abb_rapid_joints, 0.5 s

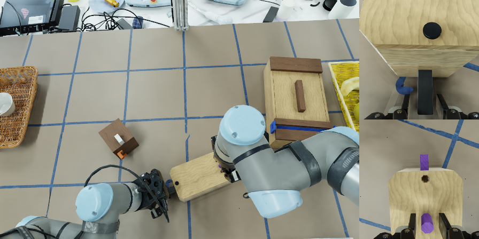R joints 111 -93 127 -125 -91 92, 334 -104 125, 0 0 -100, -95 -32 0, 33. L joints -101 -98 -156 -1 67 55, 271 79 22, 16 -42 -89, -94 -35 0, 37. Camera 174 -3 817, 41 3 -91, -3 -100 -4
T_ROB_R: MoveAbsJ [110.6,-92.6,126.8,-125.1,-90.7,91.6], vmax, fine, tool0;
T_ROB_R: g_MoveTo 33.1;
T_ROB_L: MoveAbsJ [-101.3,-97.9,-156.5,-0.6,67.2,55.4], vmax, fine, tool0;
T_ROB_L: g_MoveTo 37.3;

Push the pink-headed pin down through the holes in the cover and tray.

T_ROB_R: MoveAbsJ [110.6,-95.0,124.5,-120.5,-90.6,91.5], vmax, fine, tool0;
T_ROB_R: g_MoveTo 33.6;
T_ROB_L: MoveAbsJ [-98.4,-85.8,-156.8,-13.4,66.5,58.5], vmax, fine, tool0;
T_ROB_L: g_MoveTo 37.0;
